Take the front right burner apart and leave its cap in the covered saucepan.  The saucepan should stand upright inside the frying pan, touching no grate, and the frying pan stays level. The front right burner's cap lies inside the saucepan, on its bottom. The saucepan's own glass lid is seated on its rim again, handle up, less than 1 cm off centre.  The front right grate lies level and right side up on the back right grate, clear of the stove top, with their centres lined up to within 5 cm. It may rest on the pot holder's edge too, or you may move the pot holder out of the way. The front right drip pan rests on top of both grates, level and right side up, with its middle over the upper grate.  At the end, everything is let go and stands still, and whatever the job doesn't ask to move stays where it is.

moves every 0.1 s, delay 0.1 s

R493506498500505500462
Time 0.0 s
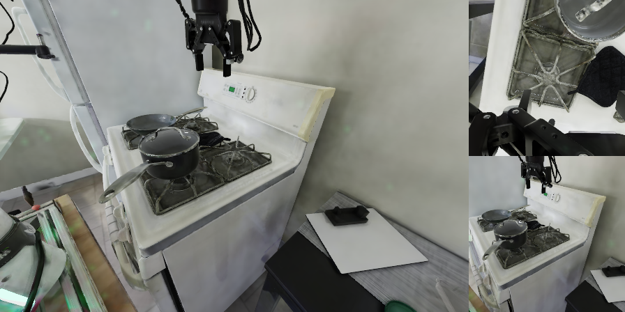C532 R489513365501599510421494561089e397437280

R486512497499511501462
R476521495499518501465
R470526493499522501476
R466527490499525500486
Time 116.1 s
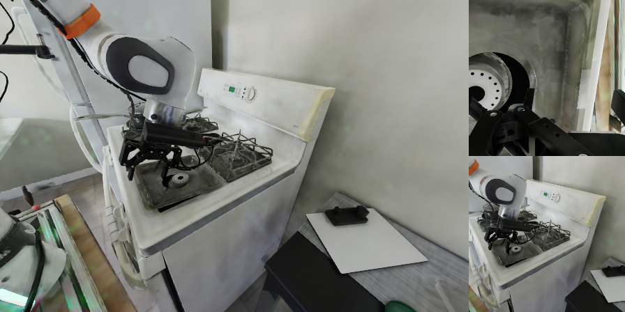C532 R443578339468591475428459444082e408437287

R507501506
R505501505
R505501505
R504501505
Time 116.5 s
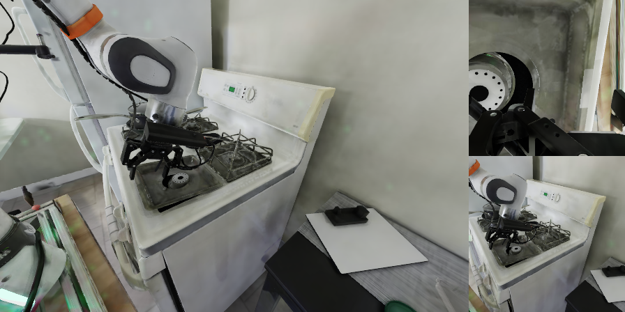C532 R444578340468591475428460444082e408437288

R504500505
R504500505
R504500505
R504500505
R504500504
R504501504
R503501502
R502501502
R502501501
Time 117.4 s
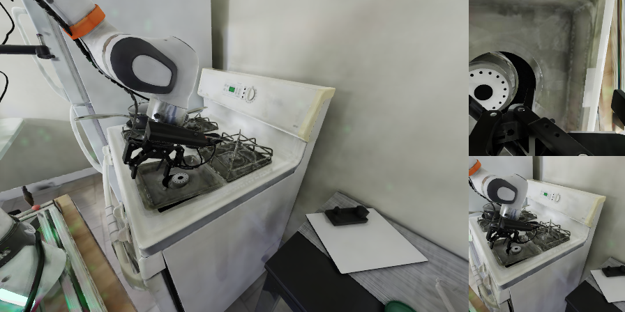C532 R445578340468592475427460445082e408437288

R502501502
R501501502
R501504501
R501507501
R501507501
R500509501
R499510500
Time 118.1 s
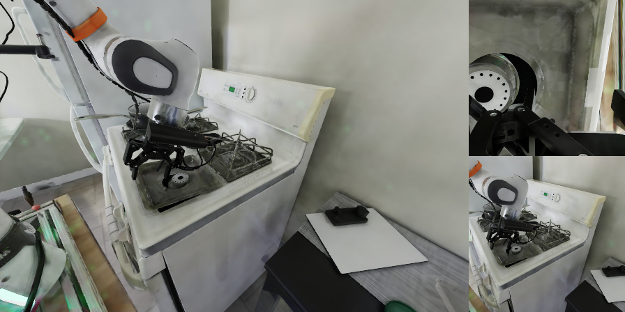C532 R445579340468591475427459445082e409437290

R499509501
R498509500
R497510499
R497509499
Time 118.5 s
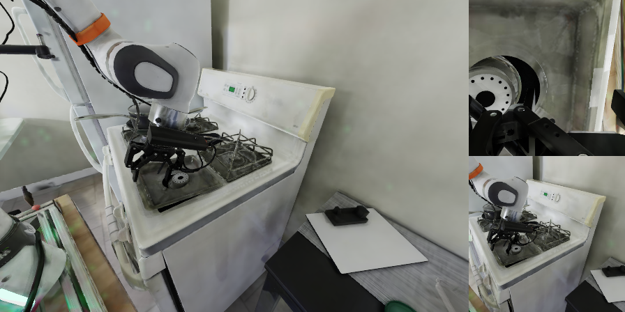C532 R445581340468591475426459446082e409437292

R496510498
R495510498
R495509499
R495510499
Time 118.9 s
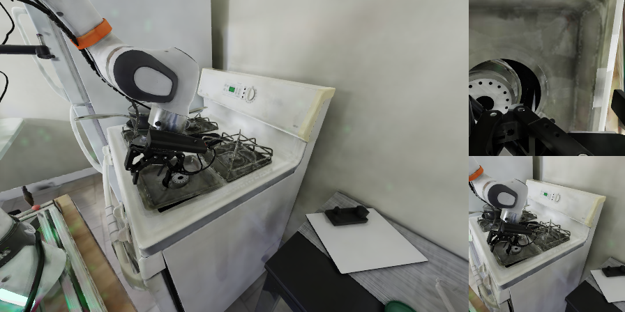C532 R445583340468591475426459447082e410438293

R495510498
R496509499
R496507499
R497505500502498501500
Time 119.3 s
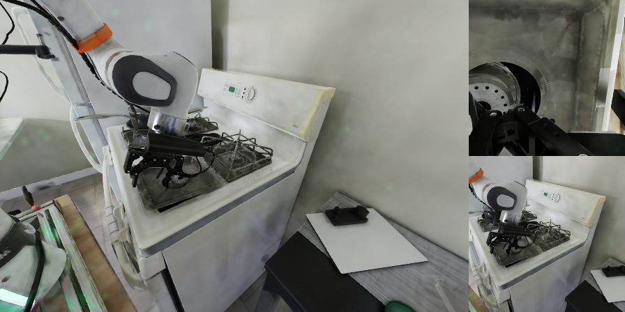C532 R444585339468591475426459447082e410438294

R497504500502498501500
R497503501502498501500
R498503501502497500500
R498503501502497500500
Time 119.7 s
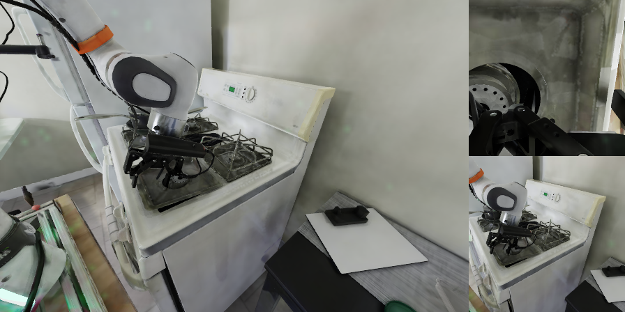C532 R444586339468591475425459448082e410438295

R498503500502497500500
R498503500502497500500
R498503500502497500500
R498503500502497500500
R498503500502497500500
R498502499
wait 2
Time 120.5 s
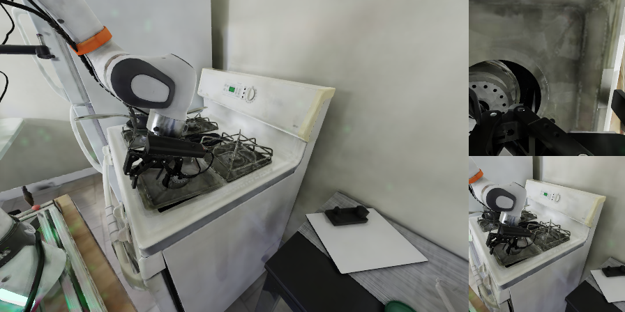C532 R443586339469592475427460445082e410438295

hold
hold
R500499500501500501460
R500499500501500501460
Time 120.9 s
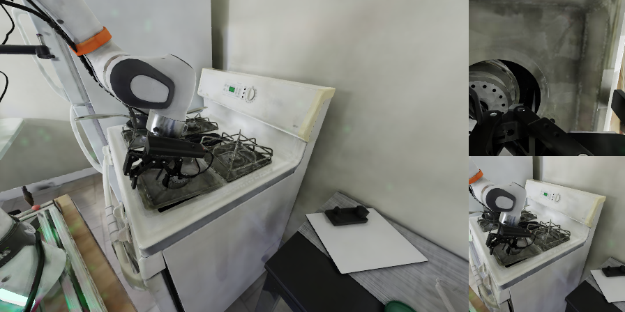C532 R443586339469592475427460445080e410438295

R500499500501501500460
R500499500501501500460
R500499500500501500460
R500499500500501500460
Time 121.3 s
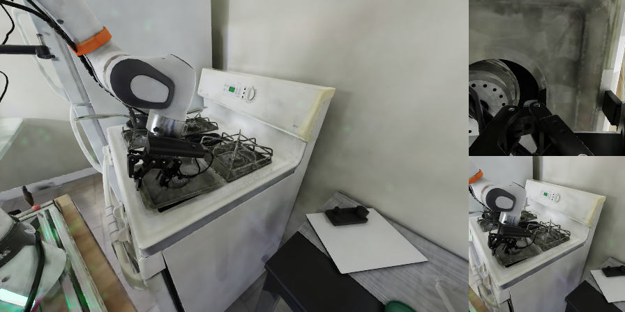C532 R443586339469592475427460444059e410438294

R500499500500501500460
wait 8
R498490498
R496482497
R494472495
R493464493
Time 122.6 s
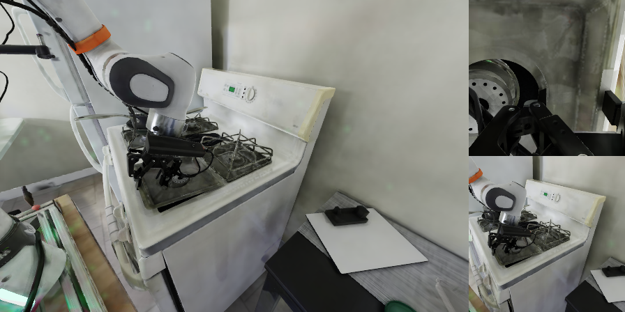C532 R443585339468592476427460445059e409438292

R495453492502500497490
R497446492504500494490
R502439495506500491490
R504434497507499488490
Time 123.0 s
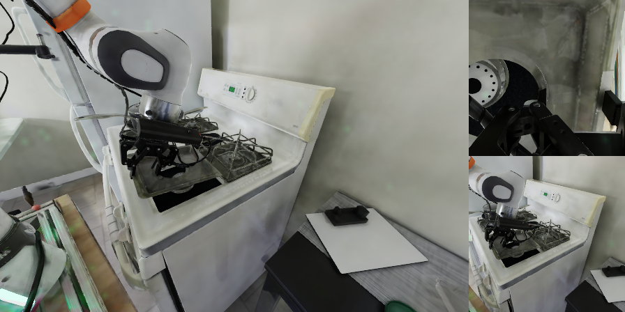C532 R442574340469593479426463444059e405437280

R514444505506499489490
R523456511503500491490
R528470512500500494490
R536483517497499496490
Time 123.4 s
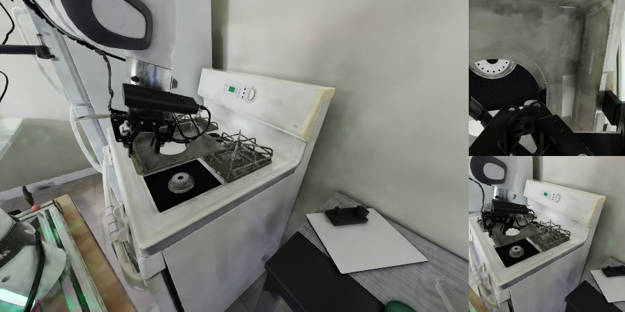C532 R444560343476596487423473441059e398439264

R542492521495499497490
R546498525494499499490
R548502530494498500490
R547503534495497501490
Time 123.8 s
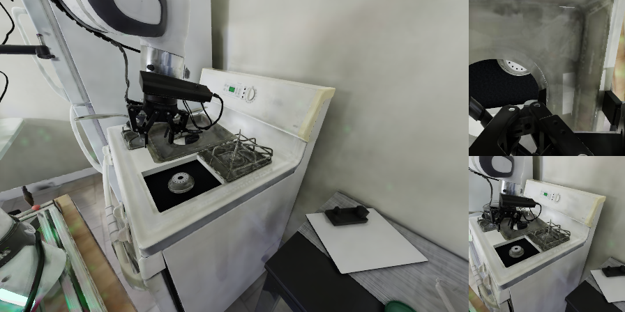C532 R453555348480597489421477443059e400438269

R547504537496497501490
R547504538496497500490
R546504538496497500490
R546504538496496501490
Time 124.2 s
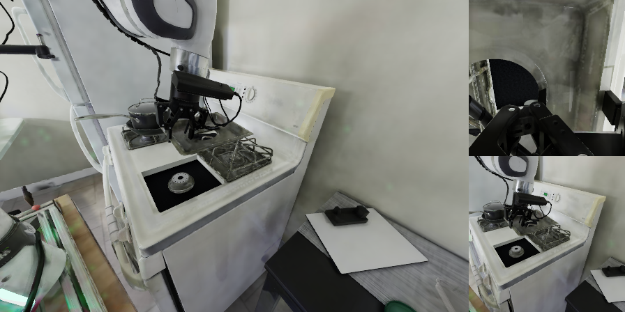C532 R466556358480597488421477444059e407437286

R545505537497496501490
R544505537496496502490
R541505534496496502490
R539507533496496502490
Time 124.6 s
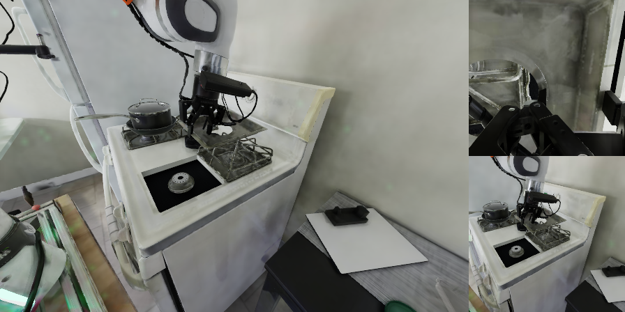C532 R477556367481597489421478443059e412439299

R537509531496496502490
R527509523496496502490
R519517517496497503490
R512522512497497503490
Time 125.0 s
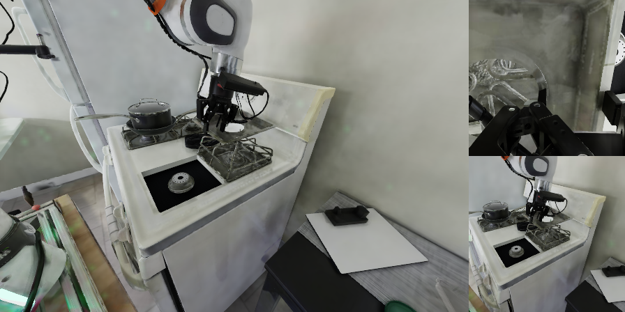C532 R488557376482598488421478443059e417443311

R507520508497497503490
R505521506498496503490
R503520506498496502490
R502519506499497502490
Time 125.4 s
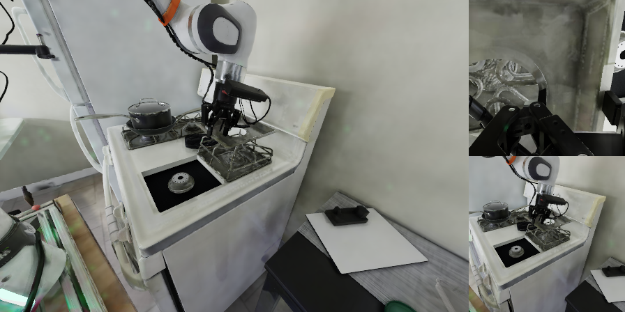C532 R490562377480597486421476444059e419445316

R502518506499497501490
R503518507500497501490
R503517506500496501490
R502517506500496501490
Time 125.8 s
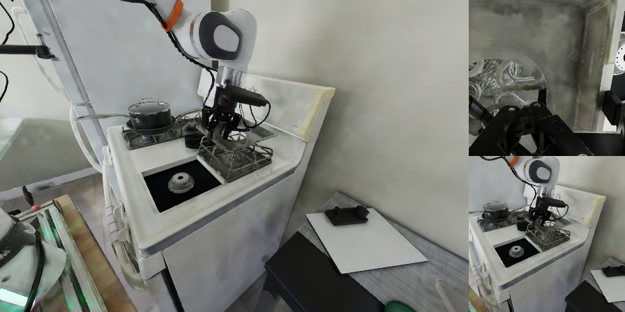C532 R490565377480597485421475444059e420446318

R502518506500497501490
R501518506500497501490
R500516506500497501490
R500513506500497501490
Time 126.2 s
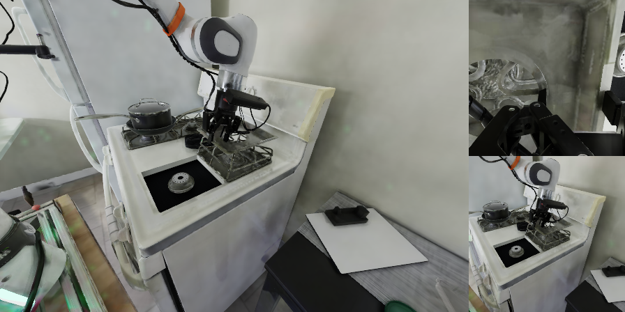C532 R490567377480597485421475444059e421447320

R500511506500497501514
R500511506500497501513
R500511506500497501513
R500511505500497501506
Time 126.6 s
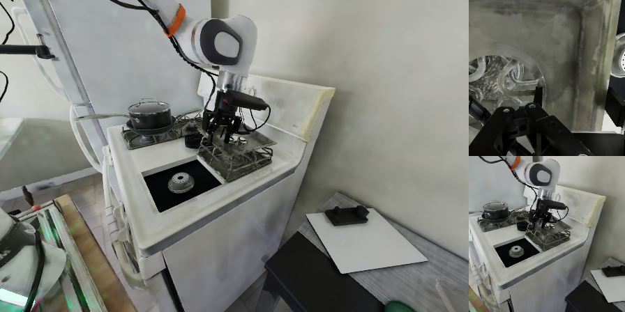C532 R490567377480597485421475444066e421447320

R499511505500497501500
R500510504500497501500
R500509504
R500508503
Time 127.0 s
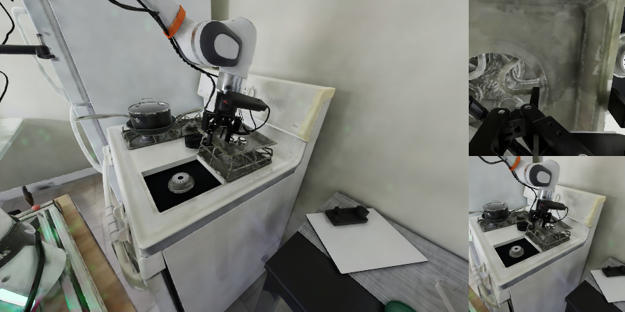C532 R490568377480597485422475443072e421447320

R500507503
R500507503
R500507503
R500507503
R500507503
R501507503
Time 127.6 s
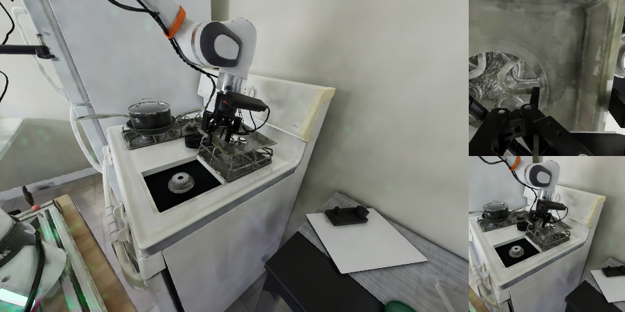C532 R490568377480597485422475443072e421448320

R501506502
R500506501
R500506501
R500506500
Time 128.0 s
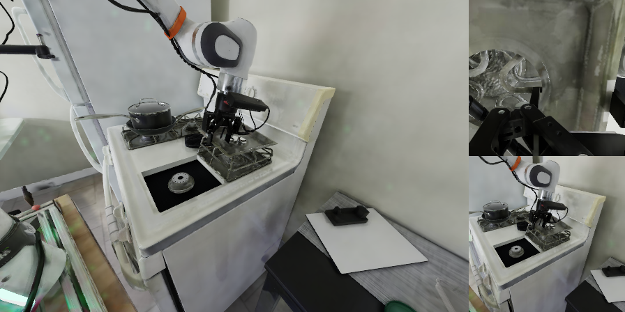C532 R490569378480597485423475442072e421448321

R500506500
R502495502
R503485503
R505471503499500500517
R504459502498500501517
R499447497498500501514
R495439491
